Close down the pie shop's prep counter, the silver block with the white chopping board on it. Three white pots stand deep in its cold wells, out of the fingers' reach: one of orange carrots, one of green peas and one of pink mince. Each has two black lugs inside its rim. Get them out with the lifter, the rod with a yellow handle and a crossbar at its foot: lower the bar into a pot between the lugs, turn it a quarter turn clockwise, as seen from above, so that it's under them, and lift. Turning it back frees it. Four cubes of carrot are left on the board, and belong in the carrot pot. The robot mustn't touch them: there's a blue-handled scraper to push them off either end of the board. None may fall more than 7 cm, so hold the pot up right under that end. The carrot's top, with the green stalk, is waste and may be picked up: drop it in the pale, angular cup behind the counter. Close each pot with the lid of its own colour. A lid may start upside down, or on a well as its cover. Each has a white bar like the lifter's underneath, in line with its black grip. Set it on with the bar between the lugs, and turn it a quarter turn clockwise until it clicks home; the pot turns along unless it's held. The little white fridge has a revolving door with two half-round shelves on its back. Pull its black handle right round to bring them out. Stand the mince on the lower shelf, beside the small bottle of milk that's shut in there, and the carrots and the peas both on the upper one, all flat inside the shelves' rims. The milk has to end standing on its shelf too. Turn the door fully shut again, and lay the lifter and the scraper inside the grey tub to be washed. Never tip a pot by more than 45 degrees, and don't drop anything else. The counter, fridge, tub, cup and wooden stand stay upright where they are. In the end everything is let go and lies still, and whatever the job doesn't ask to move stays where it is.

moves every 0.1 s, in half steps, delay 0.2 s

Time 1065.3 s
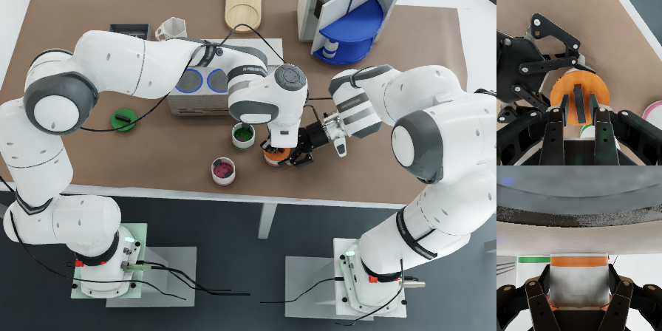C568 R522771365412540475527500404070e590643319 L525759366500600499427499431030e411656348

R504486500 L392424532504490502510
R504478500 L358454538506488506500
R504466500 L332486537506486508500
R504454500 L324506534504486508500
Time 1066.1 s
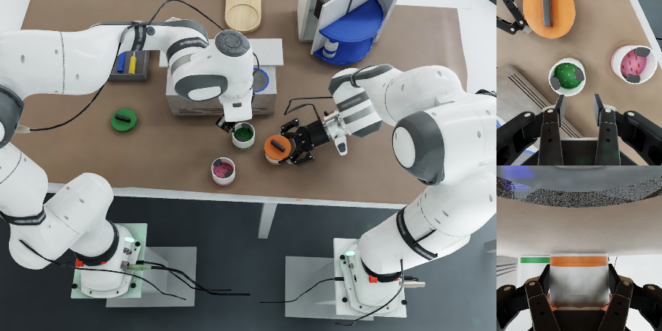C568 R523771366413543475527500404070e591643318 L491745377499600501439500421040e382648336

R530392540498524506490 L342514513496484494500
R545386558498532506490 L346516511496484494500
R562382577500542508490 L346520513498484496500
R571380590500550508490 L345524515498484498500
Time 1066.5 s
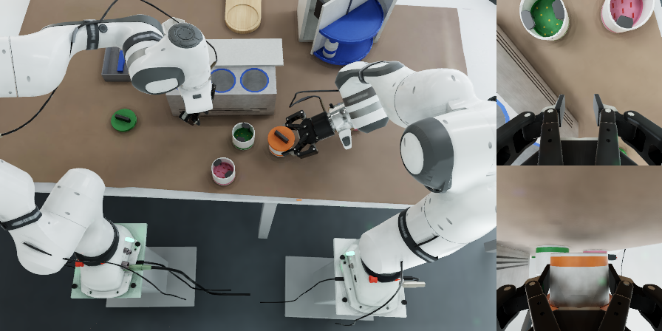C568 R527765373412544481520499402070e593641313 L466747384499600500446500416040e361654333

R576382598501556510490 L343528517500484500500
R572384604501558512490 L343530517500486500500
R570388604501558512490 L345534519500488500500
R568392606501558514490 L349538518498488498500
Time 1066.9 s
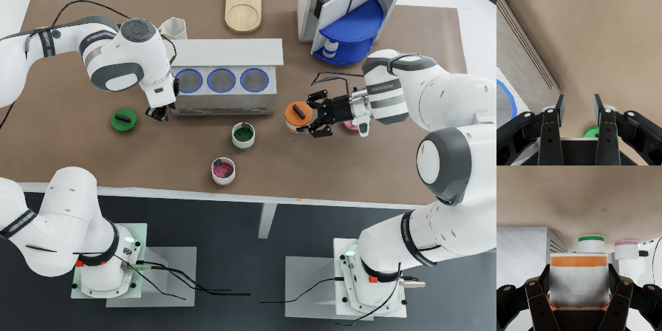C568 R540755390411546504496500400070e598639305 L441750389500600500457500410040e342663325

R564398607501556514490 L357544518498490498500
R562402605503554514490 L365546518498490500500
R562404607503556514490 L389548512498494500500
R564406611503556514490 L410550507498496500500
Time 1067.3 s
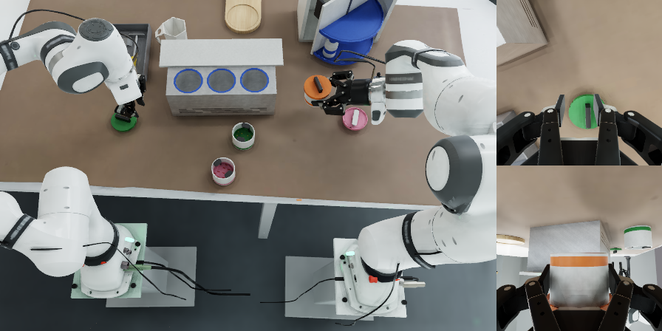C568 R554748408417546531466502406070e600638300 L417755395500600501466501406040e332670312

R566408612505556516490 L446544501
R568412614505556516490 L474536497
R569424616505554516490 L492522494
R565436619503554514490 L498512496500506502500
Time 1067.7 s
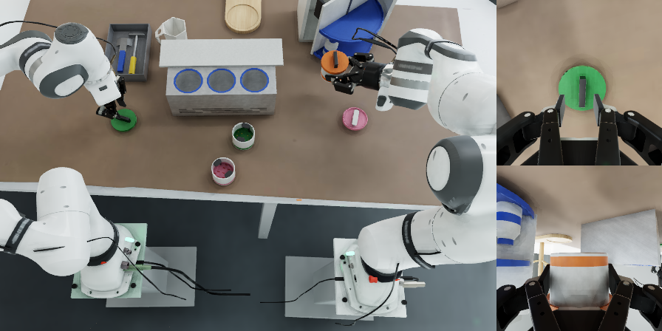C568 R568741426430546555440503420070e600638301 L403762397501600500471500404040e328674306

R554448613503548514490 L500508496500506502500
R542456604503542514490 L498506498500506502500
R523462583505530514490 L498506498
R512462565507522512490 L498506498
